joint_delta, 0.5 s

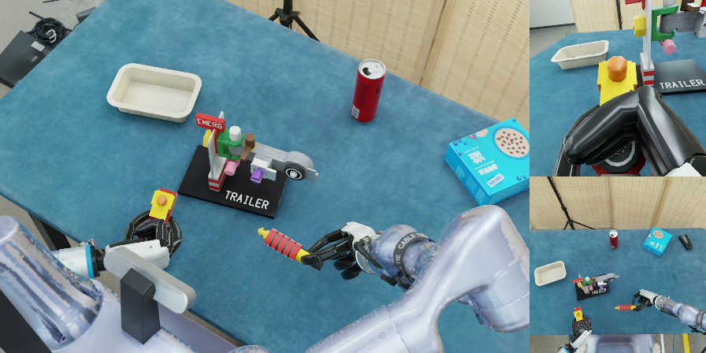R joints 72 -55 1 -106 -9 4 7, 318 -92 157, -37 89 -28, 76 12 -63, 21, tips -22 95 111, -42 112 137, -31 76 72, -48 78 65, -63 79 55. L joints -10 -101 11 -76 114 74 -237, 270 188 89, 86 35 -37, 32 -94 -15, 31, tips 10 93 116, 31 118 140, 28 79 84, 44 75 72, 59 76 62. Camera -125 -304 1135, 46 31 -83, 55 -83 0

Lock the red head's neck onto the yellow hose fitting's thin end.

R501500499502501499501479t500500500i500500500 L316673508345517314620469t500500500l500500500
